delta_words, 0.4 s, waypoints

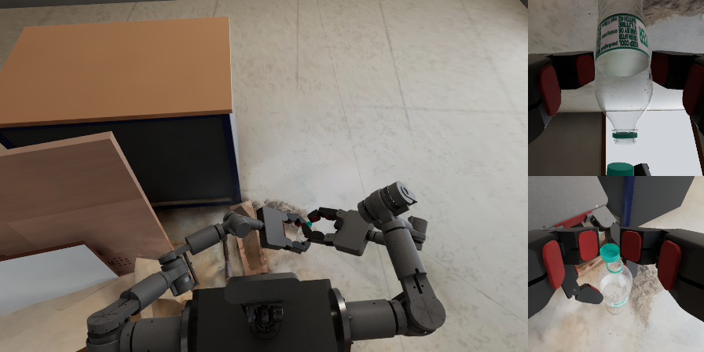R 183 1296 576, -75 50 44, 51 1 86, 3. L 189 1438 562, 73 67 12, -10 -6 99, 54. Camera 1619, -1 85 53, 100 1 0

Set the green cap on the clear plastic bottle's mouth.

R away 2 tipaway 0 close 3 L right 0 tipaway 0 close 11
